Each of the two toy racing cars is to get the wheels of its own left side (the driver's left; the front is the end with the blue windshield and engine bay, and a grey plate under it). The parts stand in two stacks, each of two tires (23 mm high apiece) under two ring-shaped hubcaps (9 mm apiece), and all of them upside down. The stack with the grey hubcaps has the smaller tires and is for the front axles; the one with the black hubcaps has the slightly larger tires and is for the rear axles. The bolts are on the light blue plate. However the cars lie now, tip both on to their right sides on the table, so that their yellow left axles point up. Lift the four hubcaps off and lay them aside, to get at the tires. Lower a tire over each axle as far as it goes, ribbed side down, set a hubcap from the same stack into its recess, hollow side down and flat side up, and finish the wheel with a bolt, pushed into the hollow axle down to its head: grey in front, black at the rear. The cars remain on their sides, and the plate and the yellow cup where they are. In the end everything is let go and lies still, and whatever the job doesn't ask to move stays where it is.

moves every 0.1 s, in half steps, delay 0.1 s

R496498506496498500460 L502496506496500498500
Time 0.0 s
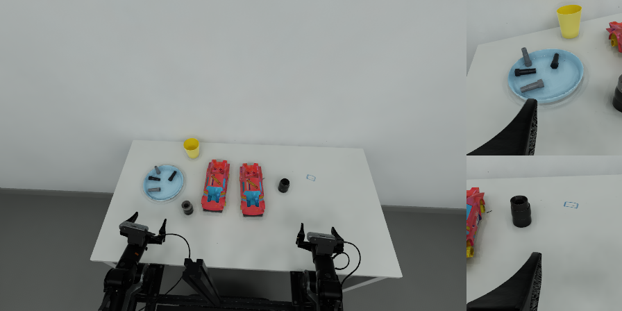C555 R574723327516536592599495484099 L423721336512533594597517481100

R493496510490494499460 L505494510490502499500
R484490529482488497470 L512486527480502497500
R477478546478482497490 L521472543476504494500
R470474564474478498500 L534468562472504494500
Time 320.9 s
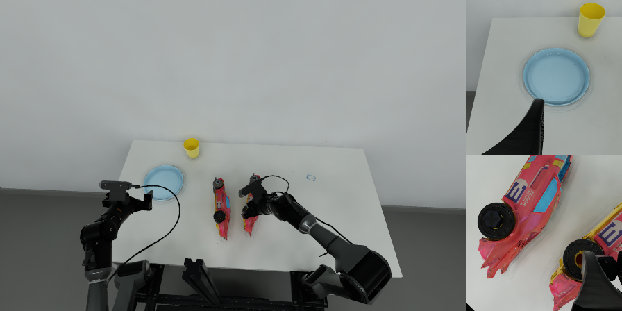C555 R514720347467585541581503558020 L418692347504561579600501494089

R502508494
R502508494
R502506494
R502508496
R502508494
R502510496
R502512496
R502514496
R502516496
R502522496
R500500500500500500490
R500500500
hold
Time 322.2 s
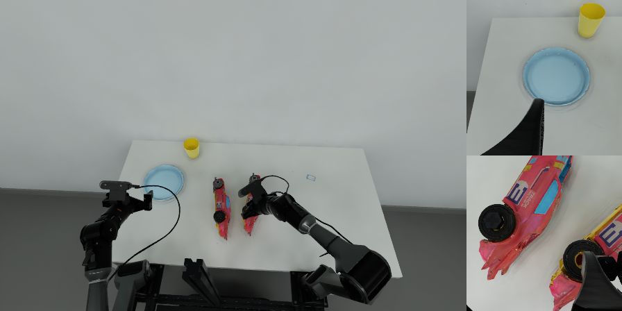C555 R514719348467585542581503558020 L418692347504561579600501494089

hold
R502494498
R502484498
R502476500
R500466502
R514462497
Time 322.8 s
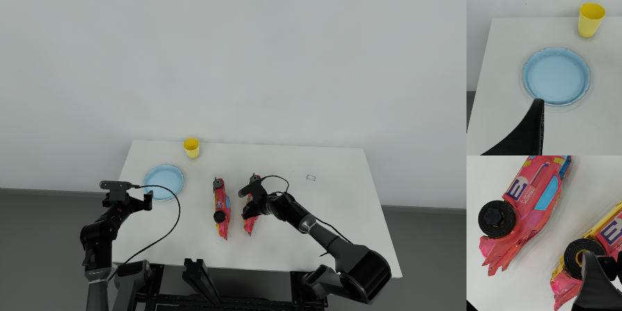C555 R514720347468586540581503558020 L418692347504561579600501494089

R524460495504500502490
R526458494506500504490
R526462496506500506490
R520466497506502506490
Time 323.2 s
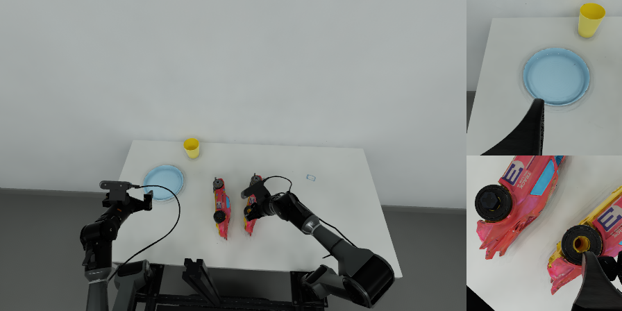C555 R518719344471589536581502559020 L418692347504561579600501494089

R516466499506502506490
R514466499506502506490
R510468503506500508490
R499472508508500507490
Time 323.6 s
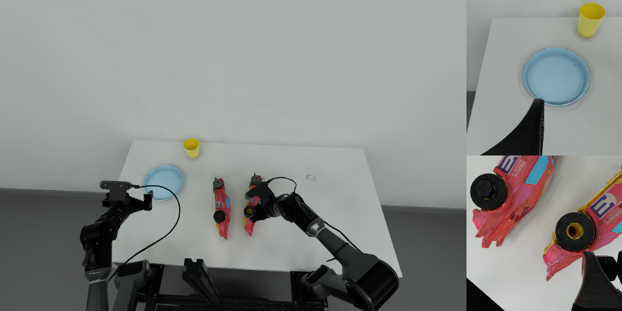C555 R521718342472589535581502558020 L418692347504561579600501494089

R489476513508500507490
R485476515510500507490
R487476517510502507490
R487474517511502509490
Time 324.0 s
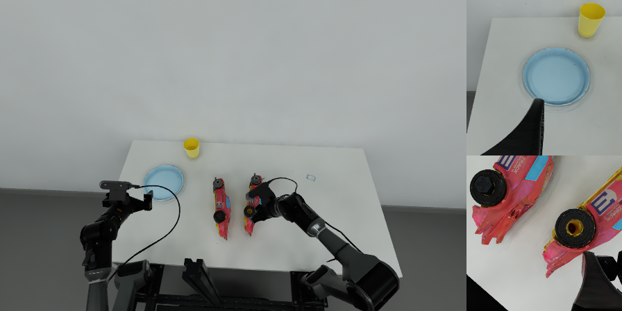C555 R522718341472590534581503558020 L418692347504561579600501494089

R489474517511502509490
R491472519510500507490
R491472517510500507490
R491472517510500507490
R491474517510500507490
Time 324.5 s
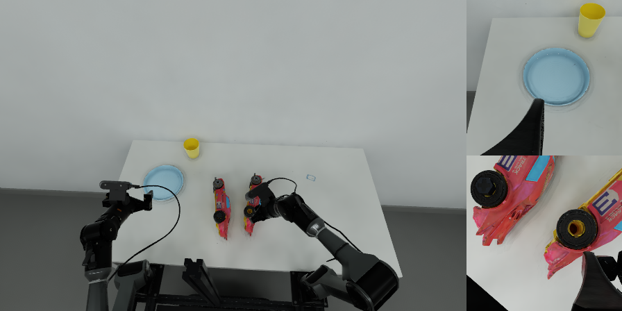C555 R521718342472590534581503558020 L418692347504561579600501494089

R493478512508500505490
R496484506506500504490
R498490502
R500494500
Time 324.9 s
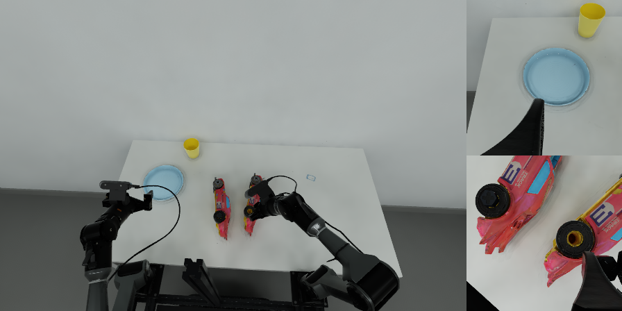C555 R520716343470588538581503558020 L418692347504561579600501494089

hold
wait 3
R494506502
R488510505
R481514509
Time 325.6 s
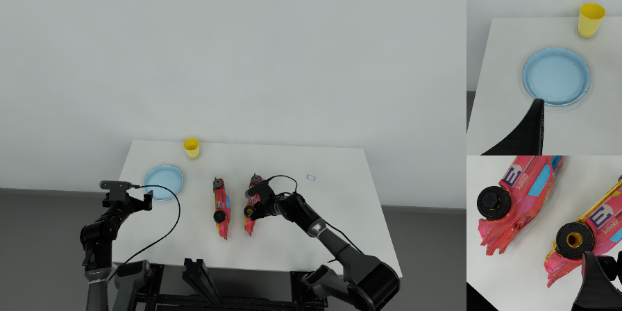C555 R520715344469587539581503558020 L418692347504561579600501494089

R477520509500502500490
R479522511
R483520511
R488522507
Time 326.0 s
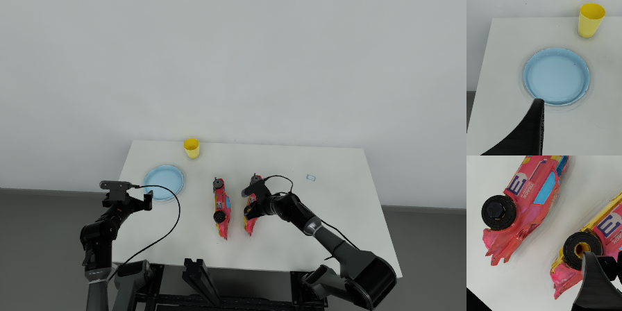C555 R517717345468586539582504557020 L418692347504561579600501494089

R490522505
R492524504
R496522502
R500522500
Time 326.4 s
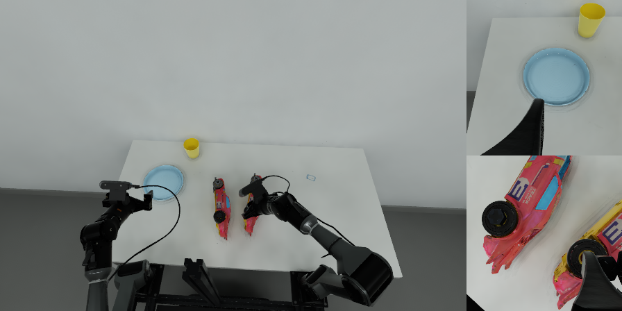C555 R515718346468586540582504557020 L418692347504561579600501494089

R502524498
R502522498
R502520498
R504516498
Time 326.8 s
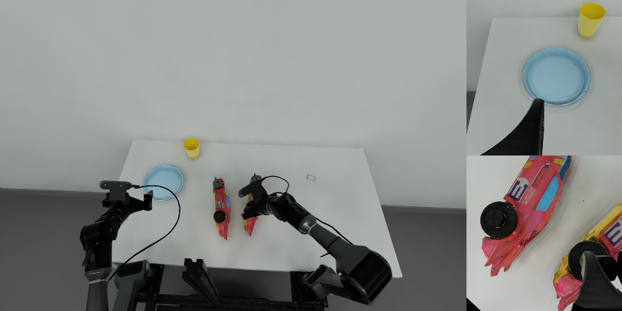C555 R514719346468586540582504557020 L418692347504561579600501494089

R504516496
R504516496
R502514498
R502508498
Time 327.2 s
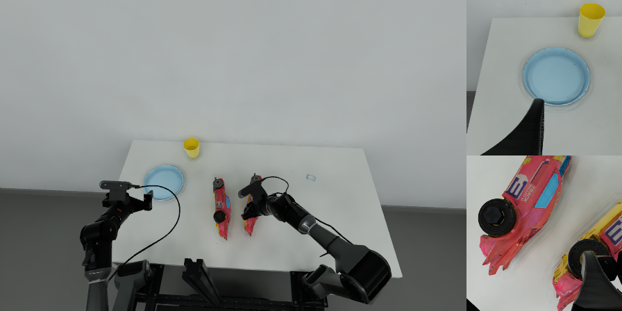C555 R514720346469586540582503557020 L418692347504561579600501494089

R502506498
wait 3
R500502500498500502490
R502502500
R502504498
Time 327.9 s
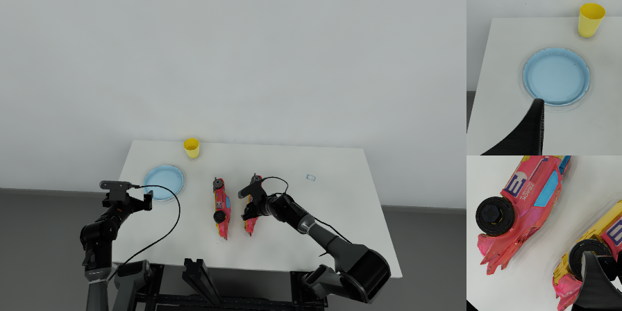C555 R514721346469587539582503558020 L418692347504561579600501494089

R502504500
R502506500
R502504500
R502506502
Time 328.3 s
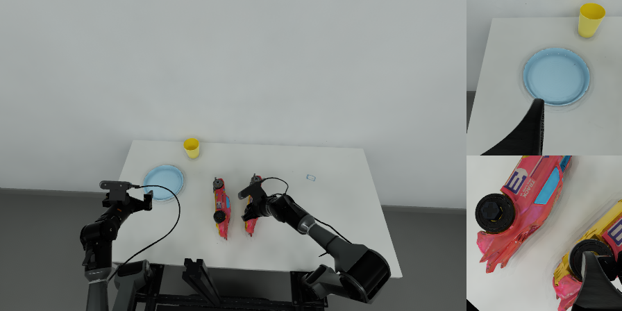C555 R515722346469587539581503558020 L418692347504561579600501494089

R500508502
R500512504
R498514504
R498512504
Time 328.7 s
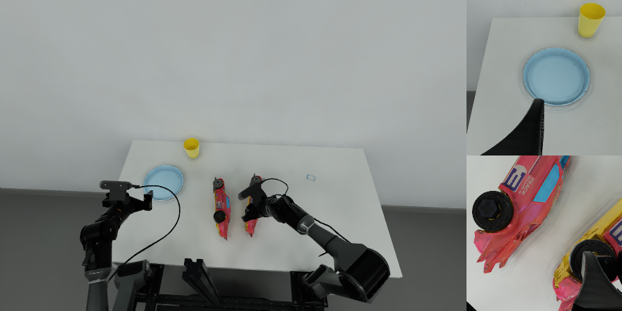C555 R515724346469587539581503558020 L418692347504561579600501494089

R498512504
R496514502
R496514502500500504490
R496516502
